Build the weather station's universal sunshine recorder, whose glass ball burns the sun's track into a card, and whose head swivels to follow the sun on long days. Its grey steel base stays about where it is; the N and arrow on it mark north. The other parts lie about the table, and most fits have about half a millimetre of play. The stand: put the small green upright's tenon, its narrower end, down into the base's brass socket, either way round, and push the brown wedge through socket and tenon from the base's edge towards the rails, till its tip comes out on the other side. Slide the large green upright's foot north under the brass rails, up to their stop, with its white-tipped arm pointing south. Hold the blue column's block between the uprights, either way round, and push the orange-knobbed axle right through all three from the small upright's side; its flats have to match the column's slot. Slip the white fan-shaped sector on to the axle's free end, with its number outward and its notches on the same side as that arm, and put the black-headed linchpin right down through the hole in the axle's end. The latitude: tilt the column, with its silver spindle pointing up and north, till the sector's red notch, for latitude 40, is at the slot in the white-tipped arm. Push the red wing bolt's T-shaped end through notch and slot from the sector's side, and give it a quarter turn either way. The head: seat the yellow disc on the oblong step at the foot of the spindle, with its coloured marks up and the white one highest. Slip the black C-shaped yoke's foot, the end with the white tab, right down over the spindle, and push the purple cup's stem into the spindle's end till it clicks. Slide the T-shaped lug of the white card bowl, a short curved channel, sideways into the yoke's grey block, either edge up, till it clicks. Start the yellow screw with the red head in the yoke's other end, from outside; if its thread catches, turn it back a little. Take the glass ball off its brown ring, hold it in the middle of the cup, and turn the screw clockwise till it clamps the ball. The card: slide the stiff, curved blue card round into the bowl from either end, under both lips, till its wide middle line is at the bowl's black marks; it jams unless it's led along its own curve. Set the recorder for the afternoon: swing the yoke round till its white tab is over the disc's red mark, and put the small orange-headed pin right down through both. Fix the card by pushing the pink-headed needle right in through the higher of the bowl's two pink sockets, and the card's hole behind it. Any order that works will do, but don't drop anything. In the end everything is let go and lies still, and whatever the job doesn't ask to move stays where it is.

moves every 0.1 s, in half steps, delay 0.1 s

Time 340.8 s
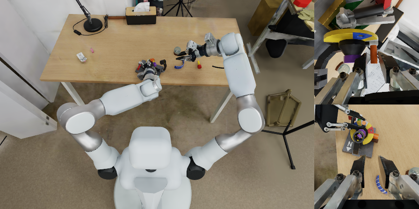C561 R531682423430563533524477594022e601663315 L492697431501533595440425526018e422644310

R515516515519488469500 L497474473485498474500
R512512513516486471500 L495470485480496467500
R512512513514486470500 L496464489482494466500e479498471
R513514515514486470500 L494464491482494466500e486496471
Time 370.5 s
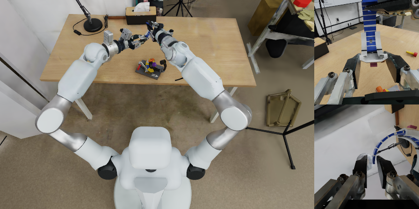C561 R489644450451511586470591471013e583652316 L484662443571524567568500427038e389664315

R496502499498500498491
hold
hold
hold
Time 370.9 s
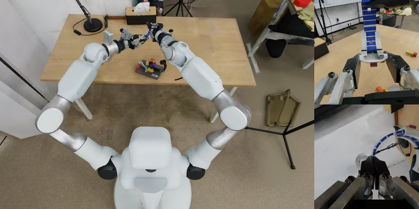C561 R489645451451512586470591471003e583652316 L484662443571523567568500427038e389664315

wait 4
R502502500492500511498
R505506503485502522498
R507508506481502525498
R505508505479500524498
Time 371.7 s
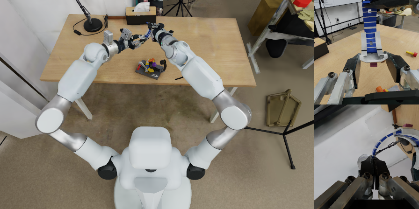C561 R490646451451513586462586465003e583653318 L484662443571524567568500427038e389664315

R507508507477500524498
R507508507477500524498
R505508505479500524498
R505510505478498526498
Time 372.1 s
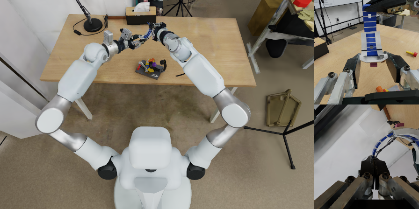C561 R491647452448518584448571453003e584655321 L484662443571524567568500427038e389664315

R505510505478498526498
R505510505477500524498
R504510503477500524498
R505510503479500524498
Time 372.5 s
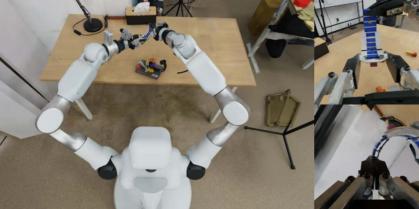C561 R492650453445522580437553442003e586658323 L484662443571524567568500427038e389664315

R504510503479498524498e501504504
R502512502479498524498e498500502
R504512503479500522498
R502512502477500522498
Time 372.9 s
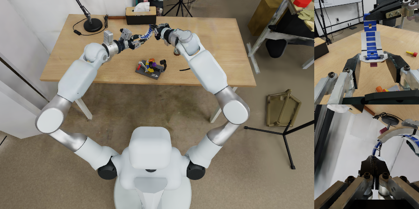C561 R492652453440524576430531435003e587659325 L484662443571524566568500427038e389664315

R502512502477500524498
R502512502479500524498
R500512500479500524498e502502500
R500514500477500524498e498498498
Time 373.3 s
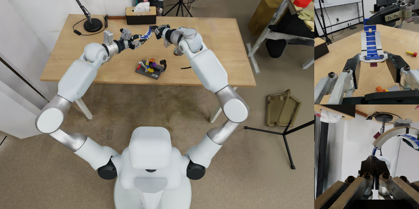C561 R492654454436526572427508432003e588661327 L484662443571524567568500427038e389664315

R500514500479500522498
R498514500479500524498
R500510500484500519498
R500508498489498512498e496496497
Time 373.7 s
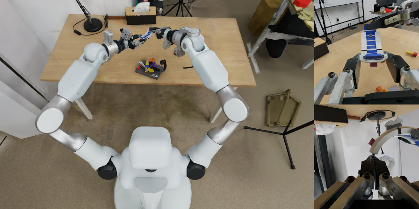C561 R492656453432525569427486433003e588662328 L484662443571524567568500427038e389664315

R500506498490498508498e493490493
R500506500491500506498
R498504500495500505498
hold
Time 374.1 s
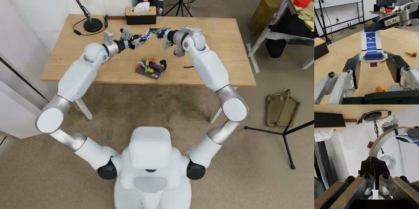C561 R492657453430526567429478434003e588661327 L484662443571524566568500427038e389664315

hold
hold
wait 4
R502500500500500500514
R502500500500500500510
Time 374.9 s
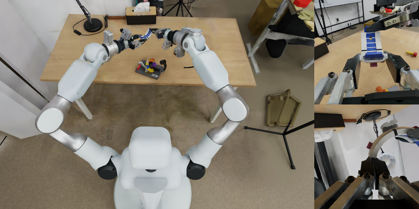C561 R492657453430525566429477433004e588662327 L484662443571524567568500427038e389664315

R502500500500500500507
hold
R517494485
R533490468
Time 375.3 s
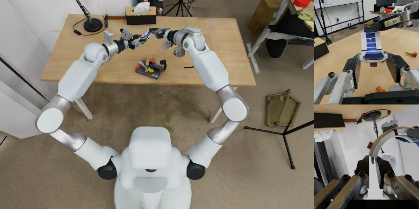C561 R492657453430525566429477433012e589662326 L484662443571524567568500427038e388664314

R544500456500496498500e532488451 L495480476507504493490e486500477
R543522450497494495500e533490450 L487460454515510485490e467512463
R528522471497498495500 L491470463510508490490
R524528472497494495500 L498488459505506487490
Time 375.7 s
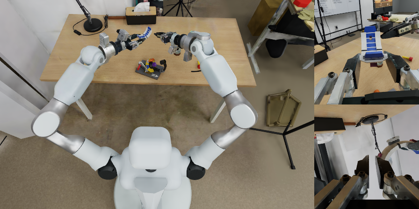C561 R500658445428527564430477432012e595661319 L482658439574515565566501425038e385665310

R524542460497490493500 L504488440504508478490
R537546461495492493500e526500464 L497484432505508476490
R531546457495490493533e518494461 L513510435496504479490
R533548456496490491533 L521528439488500477490
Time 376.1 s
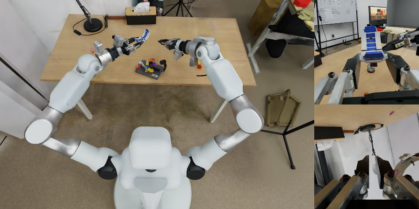C561 R505666437425531559434478428017e601662314 L481655429577503563563493423038e377671305

R537548461495492493524 L526540440488502479490
R533546460495490493507 L529546449485498483490
R532548455495490493500e515500464 L529556459478494485490
R533546460495492495500e510492461 L532558462480496488490
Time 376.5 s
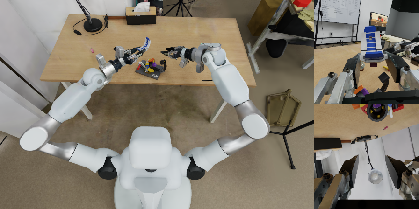C561 R512675428423537552439479424045e606664308 L484663420575498566563476427038e371678300

R528546463497492493500 L529560467480494490490
R525548466495492493500 L528566471477492491490
R521542468495492495500 L530562471479492492490e492516509
R501532486498494498500e486484489 L529564475477492491490e495516515
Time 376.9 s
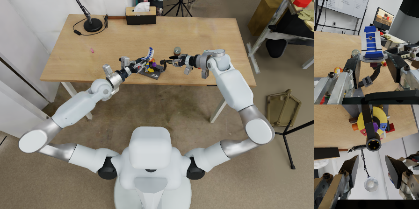C561 R517685421422542546443480421045e608664303 L489675415571503570565460436038e370679299

R483526505e470470498 L531568478475492493490
R476526509 L529566479476490495490
R489516506 L530566482478490496490
R497508504 L530568482478490498490e507508536
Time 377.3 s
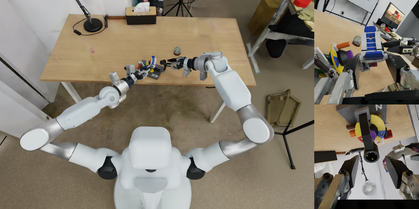C561 R514689421421542544444480420045e605661303 L494688412565512575567446449038e370680302

Re480482496 L528566483478492498490e505516544
Re477478493 L521540488486496497490
L519530498490496498490
L519528506490496498490e506520542
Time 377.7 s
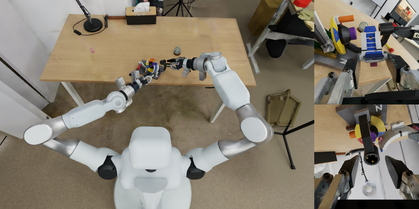C561 R514690421421542544444480420045e603659302 L498699410561520577569440461038e372681309

L522532504490498500490
L515522505492498498490
Re479480494 L509510504e500524529
Re475478493 L506504509e498528528
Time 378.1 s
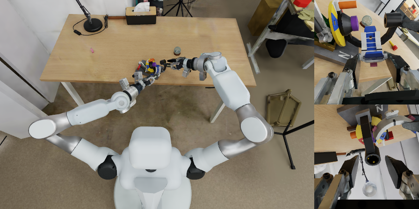C561 R514690421421542544444479420045e603659302 L501704411560524577570437465038e373683315

L506500511
L507500514
L507500514498498500490e505522527
L507498514e504530531
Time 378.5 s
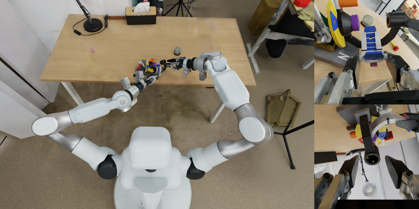C561 R514690421421542544444480420045e600657301 L502705413559525577570437466038e374686319

Re480484496 L508500512
Re482486496 L505500507
L502500502
hold
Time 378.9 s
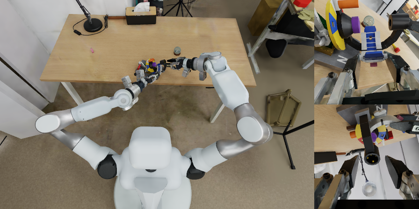C561 R514690421421542544444480420045e599655301 L503705415559525577570436467038e374690323

hold
hold
hold
hold
hold
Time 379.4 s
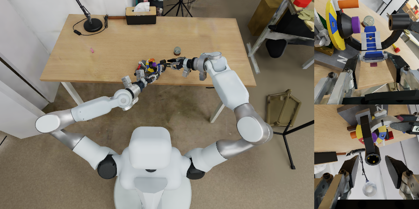C561 R514690421421542544444480420045e598655301 L503705415559525577570436467038e374690323

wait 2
R491504502498500498500
R484506507
R484508509
R488508508
R491504506
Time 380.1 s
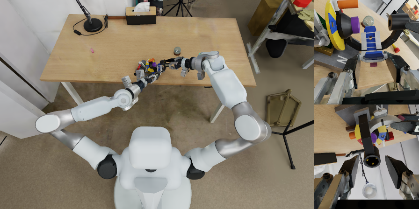C561 R512691422421543544444480420045e596654302 L503705415559525577570436467038e374690323

R489506506e480488506
R488506508e478488506
R491510506
R495504503498500500470
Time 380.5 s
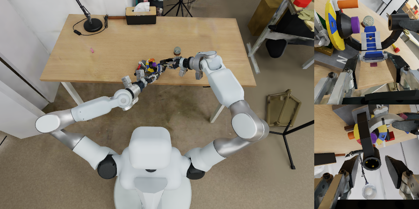C561 R510691423421543544444480420045e594653303 L503705415559525577570436467038e374690323

R500504502498500498470
R500502500498500500479
R500502500500500500488
R500502500500500500488
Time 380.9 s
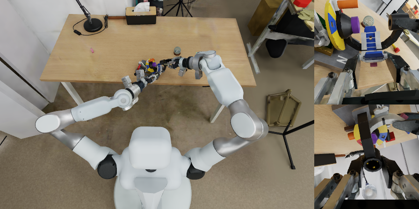C561 R509692424422544544444480420028e593652304 L503705415559525577570436467038e374690323

R500502500500500500488
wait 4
L504498503498502498490
L505498505
L504500509
L504500511e501530523
L504500511e501538527
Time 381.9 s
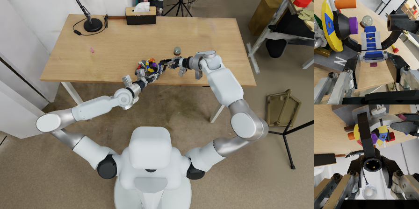C561 R509692424421544544444480420028e593652304 L504704416560525576569436467038e375690324

L500502510
L500502510
L500502512
L501502515e502526519
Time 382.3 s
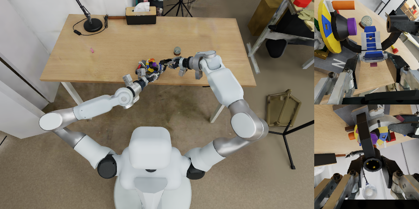C561 R510692424422544544444480420028e593652304 L505704417560525576569436466038e375695328

L501502515e502532521
L501502515
R496500497 L499500514
R497500495 L499500514
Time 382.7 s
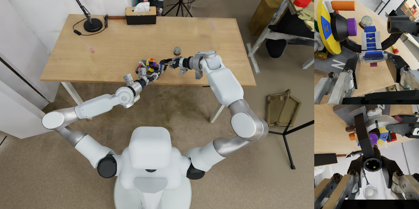C561 R510692424422544545443480420028e593652304 L506704418560525576569436466038e375698330

R495498495 L501500516e505522517
R495498495 L499500514e503524515
R493500493 L498500512
R492500490 L496500509
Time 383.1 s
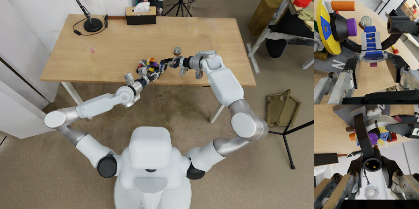C561 R511692425422544545443480421028e593652304 L507704419561525576569436466038e376701332

R492500490 L496500511
R491500492 L496500511
R491500492 L496500509
R492500490 L496500509
R492500490 L496500509
R491500492 L496500509
R491500492 L496500509
R492500490 L496500509
R492500490 L496500509
R491500492 L496500509
R491500492 L494504507507492497490
R492500490 L495510503513486497490
R492500490 L493508503509490498490
R492500490 L493506505
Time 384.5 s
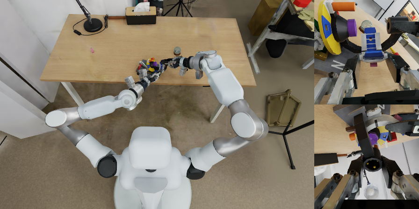C561 R511692425422544545443480421028e593652304 L507704419557519580569436466038e377701334

R491500492 L493504507e501516506
R491500492 L494502507e502518509
R491500492 L497502505
R491500492 L499500506
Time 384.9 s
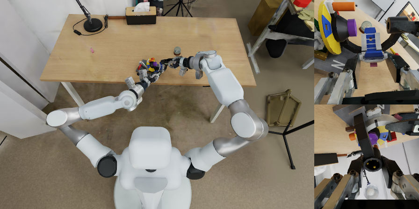C561 R511692425422544545443480421028e593652304 L506704419557519580569436466038e377703334

R493500493 L499502506
R493500493 L501504506
R491500492 L499506506e504516511
R491500492 L499508506e504518511
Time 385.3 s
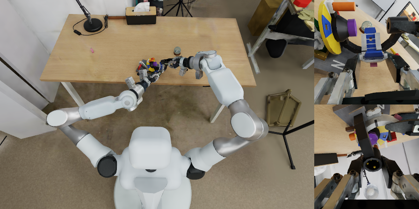C561 R511692425422544545443480421028e593652304 L507704419556519580569436466038e377704335

R491500492 L498506508
R491500492 L498504510
R491500492 L498504510
R491500492 L498504510
